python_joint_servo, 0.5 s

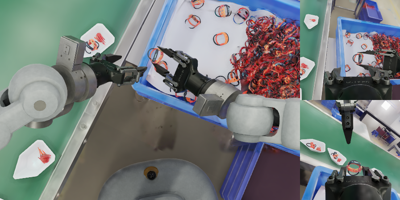R joints 10 25 -83 130 42 -20 24, 451 -66 214, 71 53 -46, 70 -46 54, 41. L joints -9 -34 52 -121 -129 40 -38, 432 -1 263, 31 -56 -76, -58 -75 31, 75. Camera 205 -6 1055, 16 -3 -99, -16 -99 0
right.servo_j([0.172, 0.442, -1.444, 2.265, 0.727, -0.357, 0.422])
right.gripper.move(0.041)
left.servo_j([-0.154, -0.596, 0.899, -2.110, -2.249, 0.694, -0.660])
left.gripper.move(0.075)

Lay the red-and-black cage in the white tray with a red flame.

right.servo_j([0.200, 0.435, -1.463, 2.273, 0.644, -0.331, 0.373])
right.gripper.move(0.000)
left.servo_j([-0.233, -0.609, 0.964, -2.089, -2.184, 0.723, -0.535])
